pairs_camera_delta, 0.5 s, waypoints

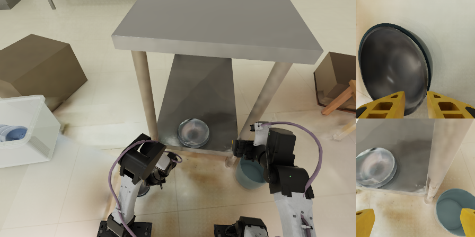R 262 92 663, -3 -22 98, 100 2 3, 82. L -151 333 947, -46 51 73, 86 6 50, 20. Camera 1036, 0 -62 -79

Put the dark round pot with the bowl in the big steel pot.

R: position x=-55 y=+34 z=+33 rotation rx=-5.6 ry=-0.7 rz=+3.7 grip=-13 | L: position x=-9 y=-38 z=-49 rotation rx=+3.4 ry=+6.7 rz=-1.0 grip=+1
